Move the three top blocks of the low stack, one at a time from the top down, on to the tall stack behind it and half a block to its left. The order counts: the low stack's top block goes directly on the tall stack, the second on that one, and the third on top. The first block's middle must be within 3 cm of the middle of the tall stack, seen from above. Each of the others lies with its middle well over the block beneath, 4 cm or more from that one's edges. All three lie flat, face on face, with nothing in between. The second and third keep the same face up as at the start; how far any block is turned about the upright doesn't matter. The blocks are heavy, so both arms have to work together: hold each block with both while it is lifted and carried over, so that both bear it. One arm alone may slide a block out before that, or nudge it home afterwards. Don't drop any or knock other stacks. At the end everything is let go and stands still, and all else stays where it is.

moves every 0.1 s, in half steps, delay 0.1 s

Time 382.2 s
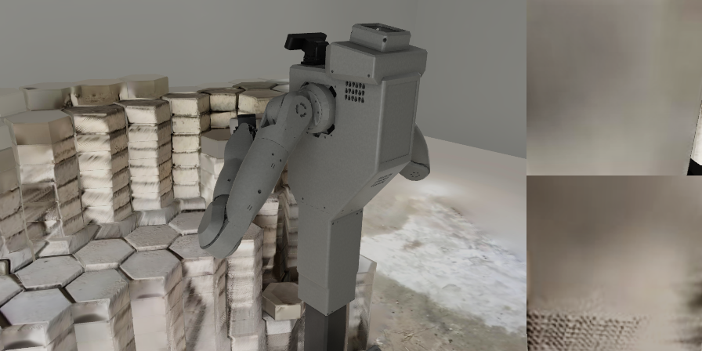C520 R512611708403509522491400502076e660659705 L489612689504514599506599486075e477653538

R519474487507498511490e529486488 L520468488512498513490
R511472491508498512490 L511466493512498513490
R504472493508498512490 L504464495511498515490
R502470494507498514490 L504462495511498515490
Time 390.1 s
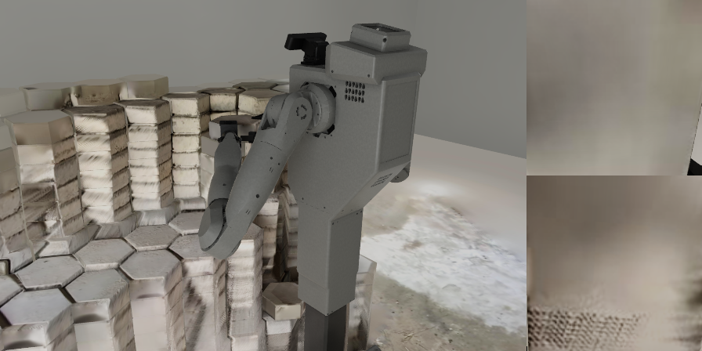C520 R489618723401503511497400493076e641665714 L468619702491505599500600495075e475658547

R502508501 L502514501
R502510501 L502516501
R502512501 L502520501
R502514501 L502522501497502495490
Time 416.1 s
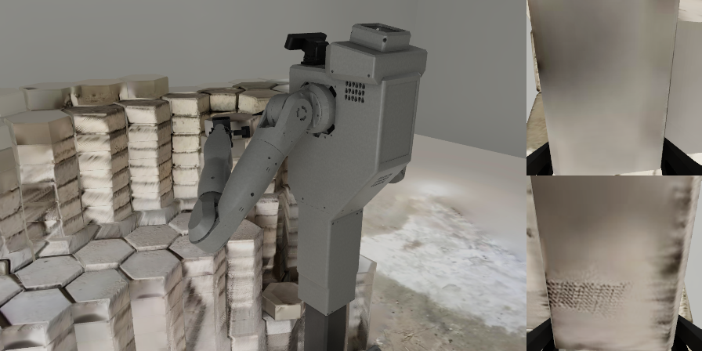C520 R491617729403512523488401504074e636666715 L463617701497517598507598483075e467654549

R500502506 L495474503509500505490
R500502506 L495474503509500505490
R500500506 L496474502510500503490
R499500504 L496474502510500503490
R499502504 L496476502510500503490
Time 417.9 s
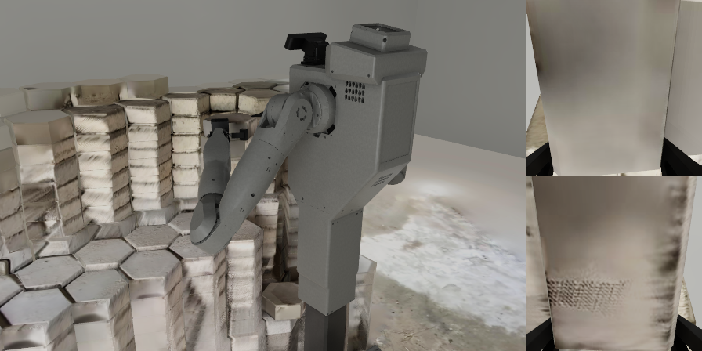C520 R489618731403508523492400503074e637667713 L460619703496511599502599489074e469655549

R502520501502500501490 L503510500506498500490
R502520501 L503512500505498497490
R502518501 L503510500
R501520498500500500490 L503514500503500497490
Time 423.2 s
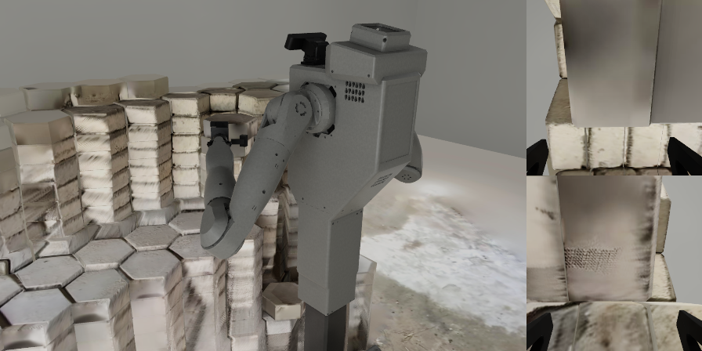C520 R501619728403500524500400500089e653663707 L461620691494503600499600497089e479651534

R532550477498500493500 L519550459e549476447
R532546480 L520552457e554474448
R538542482 L523556454
R550562474 L524564450495500496500
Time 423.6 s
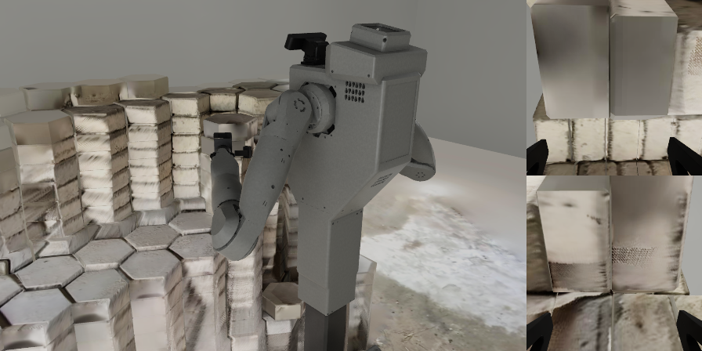C520 R508627724403501524499400500089e664658700 L464628683495503600499600497089e488646524

R534552479498498493500 L518550466494500495500
R530552483498498493500 L519550474495500496500
R533556491 L519554477e554498483
R542572488498500496500 L523570472498500496500e565498482
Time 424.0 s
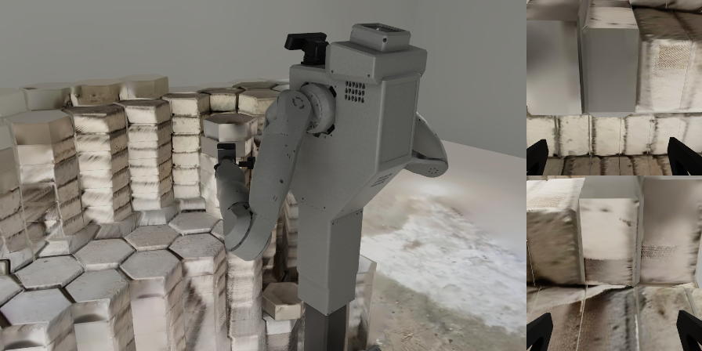C520 R515635721403502524498400500089e674652696 L468637677496504600500600496089e497642517

R529562488496500492500 L515556479495498493500
R526556491498500493500 L514550483
R529556496 L520556485498500499500
R538572492 L525572482
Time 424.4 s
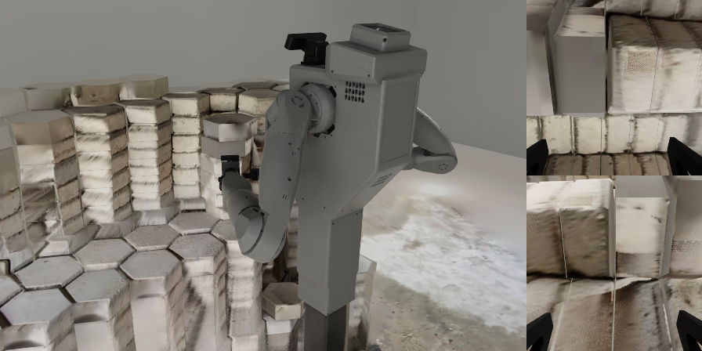C520 R520646719403504524497400501089e681647692 L472647673495505600502600495089e506641515

R526562493498500493500 L517556486495500496500e539504497
R525556492497500495500 L514548486e540504499
R529558493 L520552485498500496500
R536570491498500496500 L527570483497500495500
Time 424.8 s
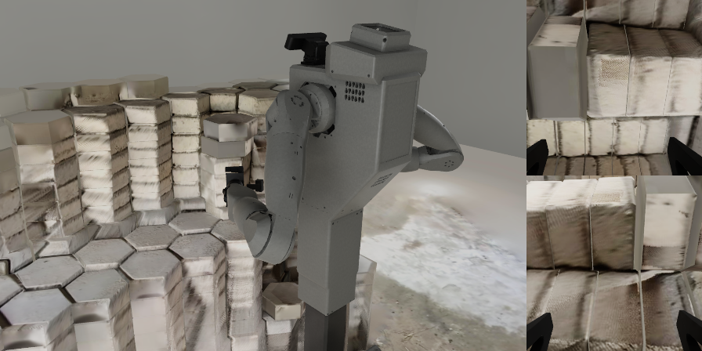C520 R525655719403506524495400502089e685643689 L475657671496507600502600493089e512641514

R528562495499500492500 L519552487
R524552494500500494500 L522546490497500497500
R526556493 L529548488497500497500
R532570490500500494500 L538562485494500495500
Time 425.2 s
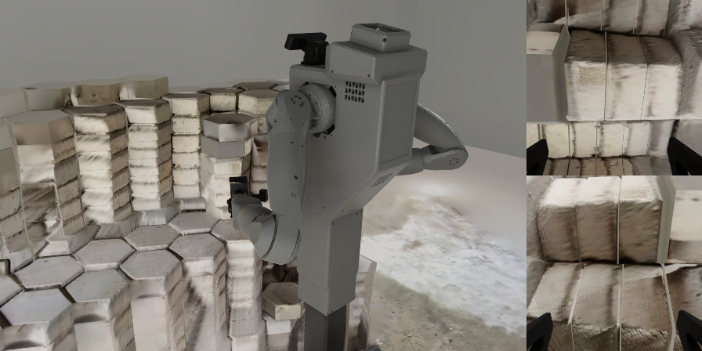C520 R531667719403507525494400502089e688640687 L480667669496508600504600492089e516641513

R525560492496502492500 L523544488495498496500
R523552491497500495500 L525538489498498496500
R525556492498500496500e506490508 L532544490497498495500
R529574493498502493500e505490509 L546556489495500493500
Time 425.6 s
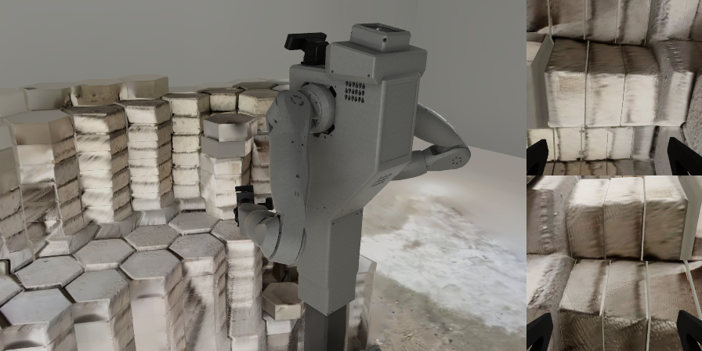C520 R535677717404510525491400504089e689638685 L486676667496510599507599490089e520641513

R524558494499500492500 L529540490495500496500e497492495
R521548500500502494500 L528538492495500496500e490492494
R525554498 L535544490494500498500
R531570494498502493500 L544554488494500495500
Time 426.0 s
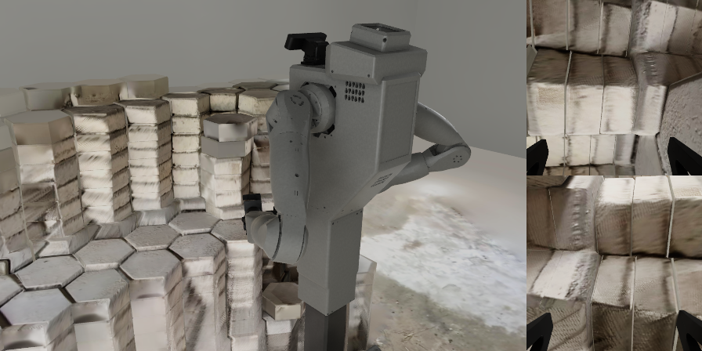C520 R540688716404514526487401505089e690637685 L493684665497513599509599487089e521640512

R524556494498500493500e499498507 L528538492e491498498
R517552489497500495500e498500509 L524536494497500495500e480500499
R519558493500500494500 L528544495
R524572502499502492500 L532556496494500498500
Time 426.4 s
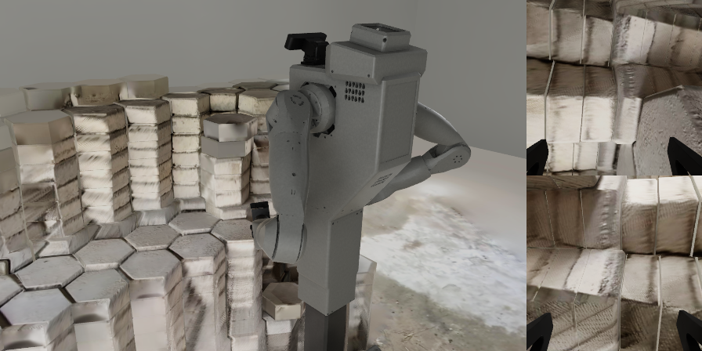C520 R544700714405518525484402506089e690638685 L501693663498516599513598485089e521640512

R517550501500502494500 L523538501e485506506
R509546495498502496500 L518534507497498495500e472510508
R509558489498502496500 L512542510495502496500
R512574489498502493500 L512554513495500496500
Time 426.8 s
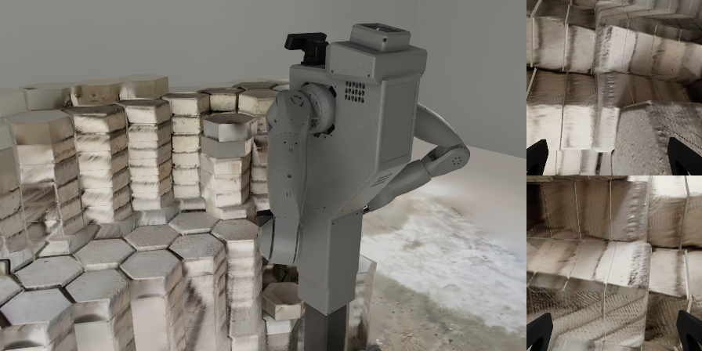C520 R548711715406522527480402507089e689640684 L506701663498519598515597482089e520641513

R508554494498502493500e488516498 L512536510
R505548494497502495500e488516498 L517534511497500495500e479516516
R505556497500502494500 L515542513495500496500e469520518
R513574497499502492500 L513554516493502496500
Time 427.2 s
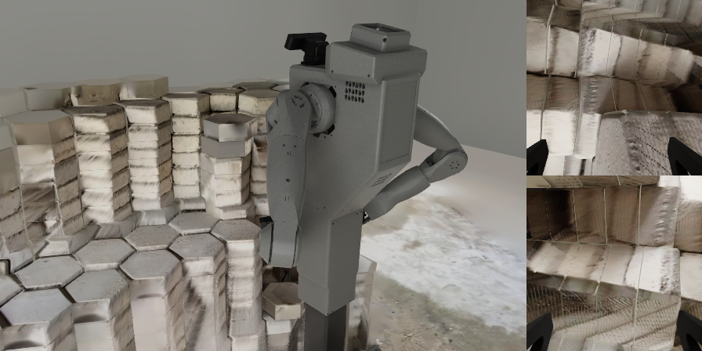C520 R550722712407526527475404509089e686643682 L511709665499521598519596479089e519645516

R508552496500502494500 L498536512
R506548490497502495500 L508532515498498496500
R506560490497502495500 L518542515497498495500e496524523
R508574491498502493500 L526558516494500492500e495528527
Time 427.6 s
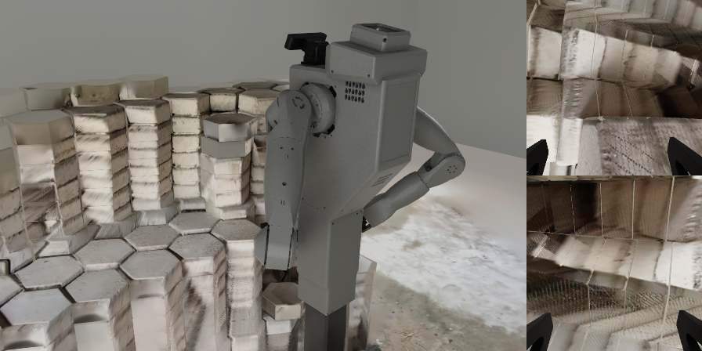C520 R552734713409531529471405510089e683647680 L512717667499524597520595477089e517649520

R506552492 L510534513
R502548491498502496500 L497534513497498497500
R505558491497502495500 L511546515495500496500
R505576491496502492500 L521558518494500495500
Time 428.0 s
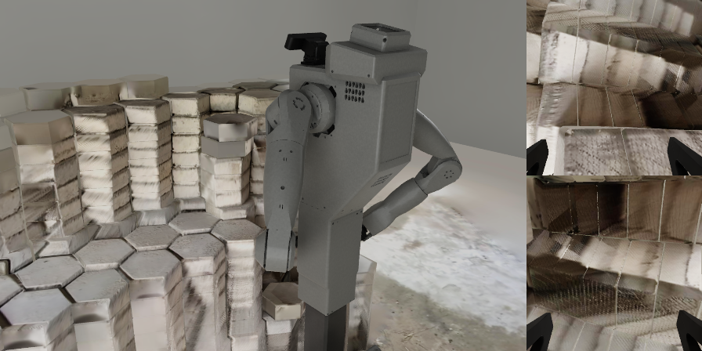C520 R554745711411535530467406512089e680651677 L515725669500527596523594474089e517653524

R502550491497500495500 L514538514497500495500
R499550489497502495500 L505542512497500495500
R499560486498502493500 L505558512494500492500
R497576487498502490500 L506576515491500492500
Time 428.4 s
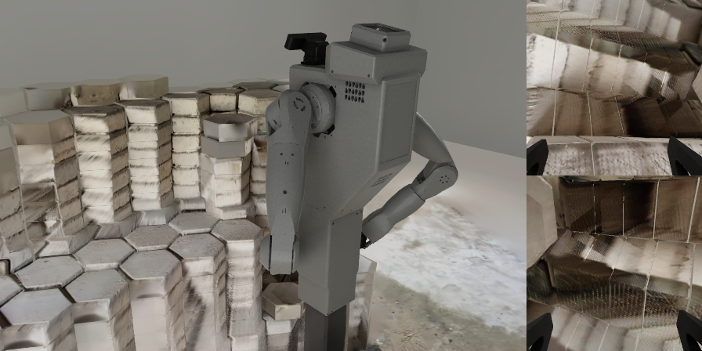C520 R556757710413539530463408514089e675656674 L518734671501529596526592471089e520658529

R496548486498502493500 L507546514495500493500
R495544488498502496500 L506544515497500495500
R493554486498502496500 L501558514495500493500
R497574487498502490500 L500580513491500492500
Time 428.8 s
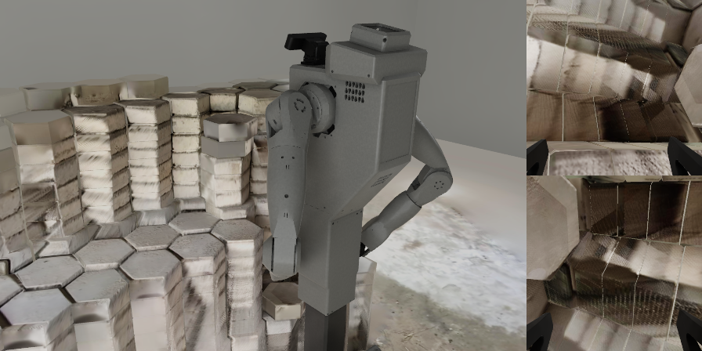C520 R556768708416544531459410516089e669661672 L519745673503533594530590468089e522662534

R492546488497500495500 L501550514495500493500
R489544485497500495500 L503548515495500493500
R493556486498502493500 L504560514494500492500
R495572488498504490500 L501580511491500492500
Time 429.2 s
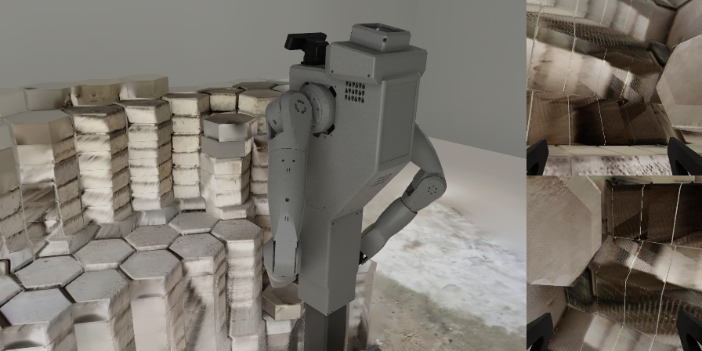C520 R556779706418548531455412517089e663665670 L519757675504537593534587464089e523667541

R490546487497502495500 L501548514495500493500
R489544485497500495500 L500546516497500495500
R492554488497500495500 L503558515495500493500
R495570491498502493500 L500580513491500492500
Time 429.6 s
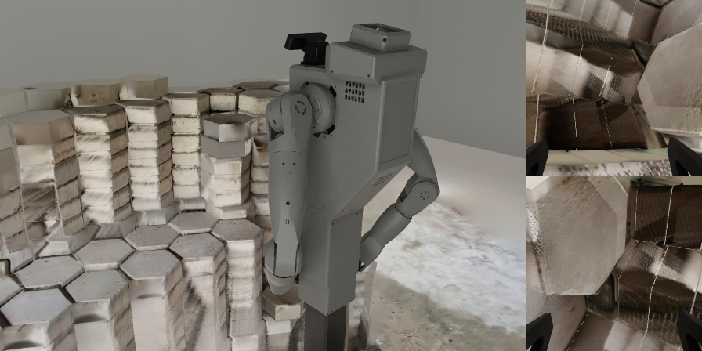C520 R555789704421553531451415520089e656670668 L519768677506540591537584460089e523671548

R491544489 L501548514497500495500
R482538490498500499500 L500546516498500496500
R484546494498500499500 L501558514
R488560498500502494500 L498576509
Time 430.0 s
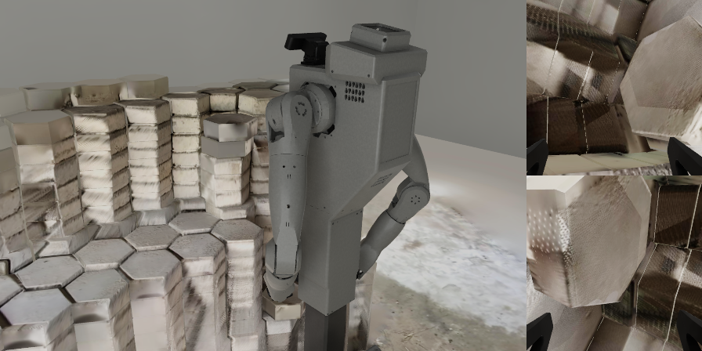C520 R555799703423555532449417521089e647674667 L519780678508543590541581458089e524675557

R484538497 L498546514498500499500
R483530496 L500536516
R485528496 L501534511
R490530499 L500540506
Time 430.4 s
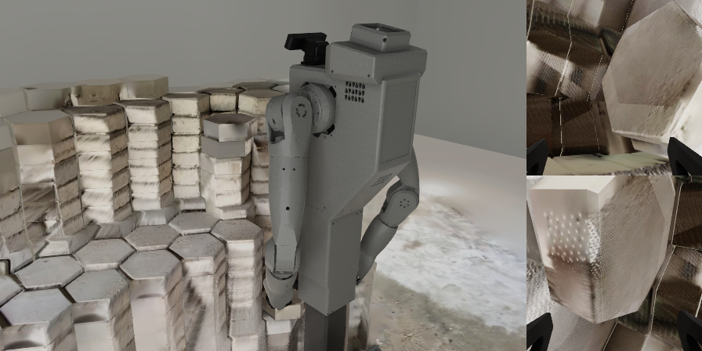C520 R554807703424556533448417521089e637678667 L519790679508544590541580457089e524678566

R490522499 L502530507
R488516498 L501524508
R490514497 L499518507
R491512495 L500516506
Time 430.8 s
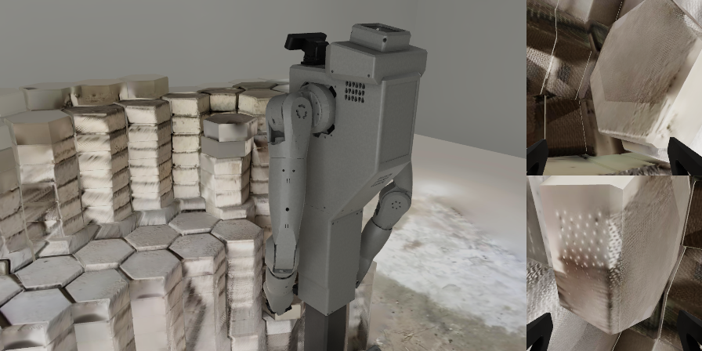C520 R553812704425557533448418521089e630680667 L519796680508544589541580457089e524680573

R492512494 L502514504
R493512496 L502516504
R493512496 L502516504
R493508496 L500510506
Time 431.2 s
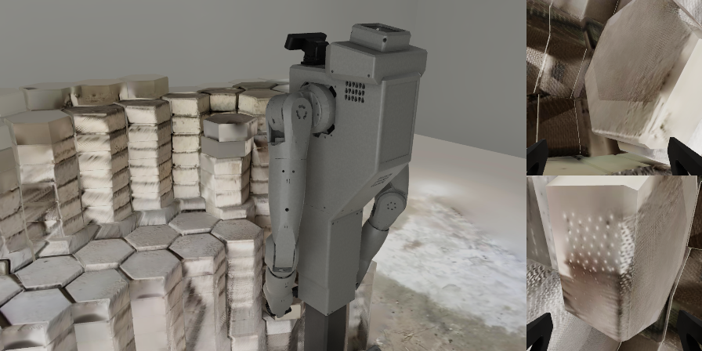C520 R553814704425557533447418521089e626681668 L519799680508544589541580457089e524681576

R491502495 L500502506
R494500495
R497500495
R497500495
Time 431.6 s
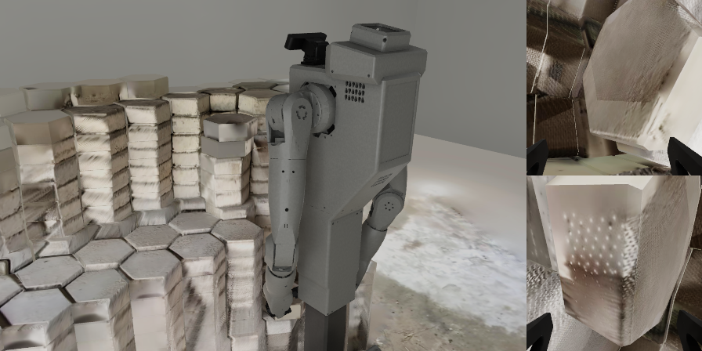C520 R552815704424557533448418521089e623681668 L519799681508544589541580457089e524681578

R497500495
R498500496
R498500496
hold
R484508497498500499500
R472514500
R466512503498500499500
R464506509
R475506511
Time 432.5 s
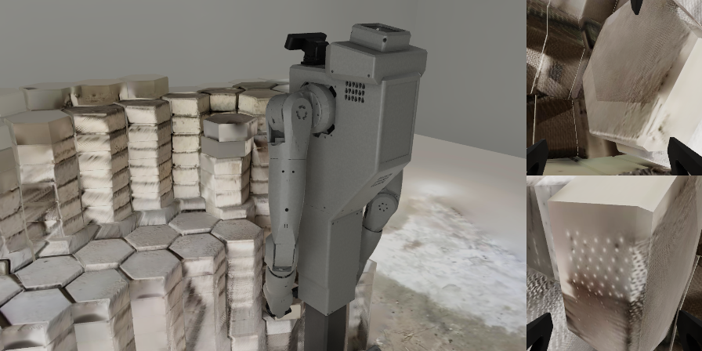C520 R548817703425558532446419522089e618682668 L519799681508544589541580457089e524681578

R485510511
R492506506
R493508505
R496510505
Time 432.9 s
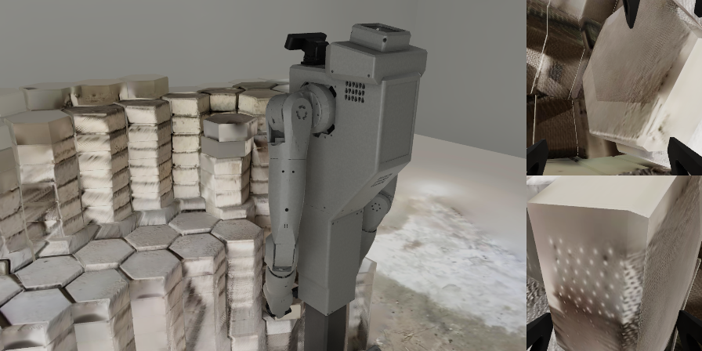C520 R545819704425558532446419522089e611683669 L519799681508544589541580457089e524681578

R493510505
R488506505
R492506504
R492506504
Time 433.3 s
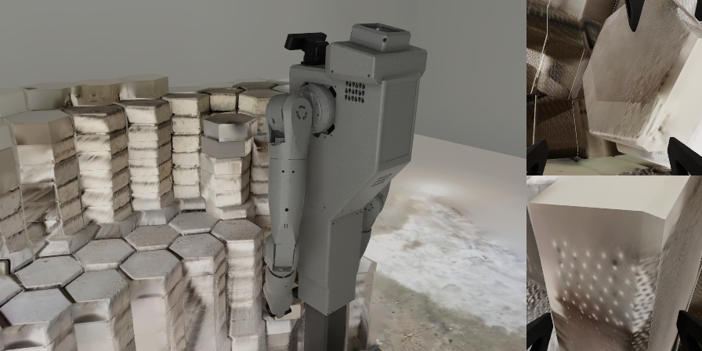C520 R545820705425558532447418522089e604683670 L519799681508544589541580457089e524681578

R493504502
R495502503
R497500503
hold
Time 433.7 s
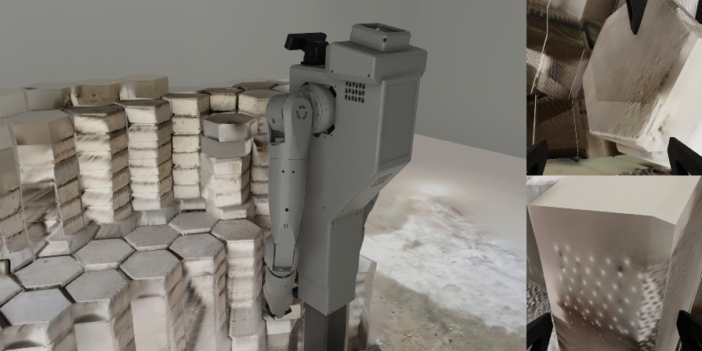C520 R544821705425558532447419522089e595683671 L519799681508544589541580457089e524681578

hold
hold
R500504503
R500502503500502497500
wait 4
R498504499
R498506499498500496500
R498506499
R498506499
R500506500
